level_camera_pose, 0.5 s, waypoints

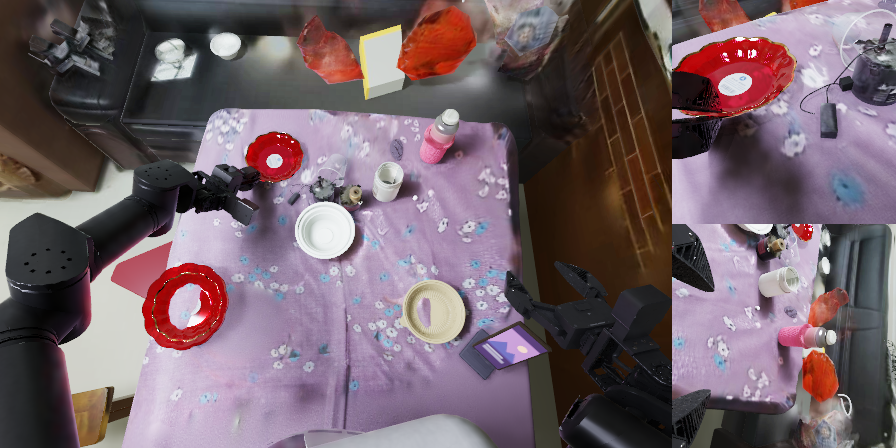R 367 644 142, -15 57 81, 98 1 18, 92. L -219 862 440, 37 76 53, -44 65 -62, 2. Camera 887, 0 94 33, 100 0 0
R592661285485557581598501518092 L445715360537576553456565438002

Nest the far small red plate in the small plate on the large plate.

L445703360537576553456565438000
